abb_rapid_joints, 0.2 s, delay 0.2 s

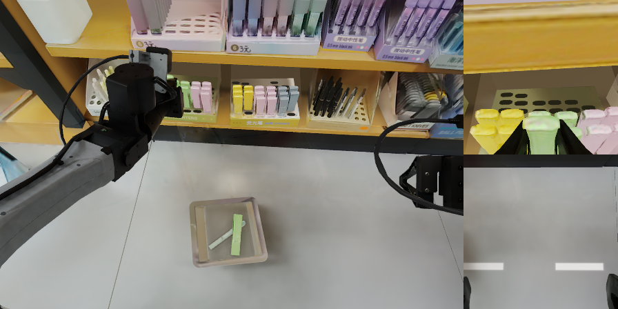R joints -13 76 97 -83 -7 -12, 275 -317 309, 49 2 -87, 2 -100 -1, 98. L joints -18 98 72 7 -14 -5, 516 151 250, 95 -5 -32, -5 -100 0, 21. Camera 74 -18 678, 53 4 -85, 7 -100 0
T_ROB_R: MoveAbsJ [-12.9,76.2,97.4,-82.9,-7.1,-12.3], vmax, fine, tool0;
T_ROB_R: g_MoveTo 98.1;
T_ROB_L: MoveAbsJ [-18.0,98.0,72.1,7.1,-14.1,-4.7], vmax, fine, tool0;
T_ROB_L: g_MoveTo 20.6;

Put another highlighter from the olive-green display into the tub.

T_ROB_R: g_MoveTo 98.2;
T_ROB_L: MoveAbsJ [-20.4,88.2,66.6,-2.1,-15.1,-6.5], vmax, fine, tool0;
T_ROB_L: g_MoveTo 10.1;
